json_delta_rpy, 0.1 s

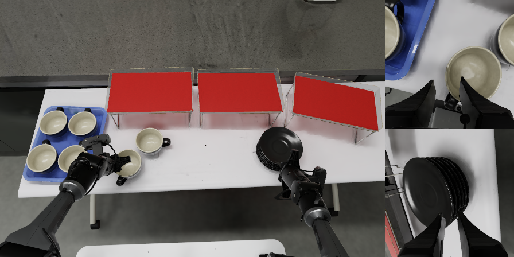R 299 -352 110, 62 -13 -78, -76 15 -63, 17. L 320 236 109, 35 3 -94, 25 -97 6, 31. Camera 1 0 936, 48 -5 -88, -4 -100 3

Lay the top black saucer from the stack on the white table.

{"right": {"position": {"x": 1.4, "y": -0.3, "z": -3.2}, "rotation": {"roll": 0.3, "pitch": 0.7, "yaw": 0.1}}, "left": {"grip": 0.30}}
